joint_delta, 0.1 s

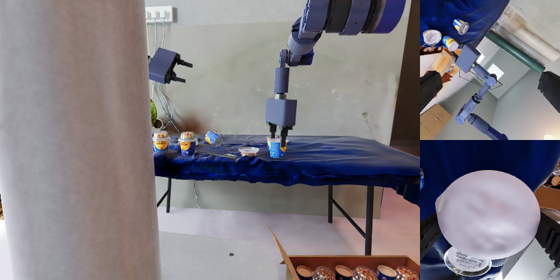R joints -46 94 94 -89 -4 85 66, 415 -295 65, 2 1 -100, -94 -34 -2, 71. L joints 6 106 -97 -58 -56 85 -46, 538 75 319, 6 -96 -28, 63 -18 75, 81. Camera -411 -202 217, 97 18 -18, 18 -98 0

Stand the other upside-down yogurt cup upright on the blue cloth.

R503500501509500496500496 L500500500500500500500501
